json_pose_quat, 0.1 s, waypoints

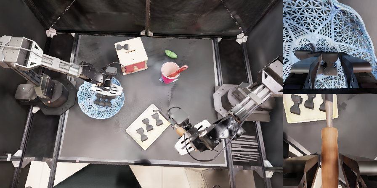R -213 -174 203, 15 5 -99, 65 -76 6, 29. L 13 188 25, -1 0 -100, -18 -98 0, 33. Camera -298 9 964, 33 1 -94, 4 -100 0
{"right": {"position": [-0.213, -0.174, 0.203], "rotation": [0.000, 0.934, 0.349, 0.078], "gripper": 0.029}, "left": {"position": [0.013, 0.188, 0.025], "rotation": [0.002, 0.996, -0.089, -0.002], "gripper": 0.033}}

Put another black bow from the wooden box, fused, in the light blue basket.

{"right": {"rotation": [0.001, 0.934, 0.349, 0.079], "gripper": 0.000}, "left": {"rotation": [0.001, 0.996, -0.088, -0.003], "gripper": 0.046}}
